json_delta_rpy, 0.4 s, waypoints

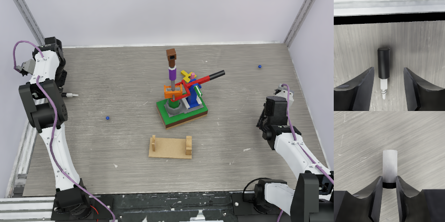R 285 -365 76, 67 -35 -65, -45 -89 1, 19. L 479 465 48, 6 51 -86, 100 -6 4, 43. Camera -182 16 959, 51 -1 -86, -3 -100 -1

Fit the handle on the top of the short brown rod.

{"right": {"position": {"x": -5.7, "y": 8.6, "z": 21.2}, "rotation": {"roll": 4.4, "pitch": 21.0, "yaw": 6.1}, "grip": 0.08}, "left": {"position": {"x": -4.5, "y": 1.8, "z": -28.0}, "rotation": {"roll": -0.4, "pitch": 2.5, "yaw": 0.0}}}
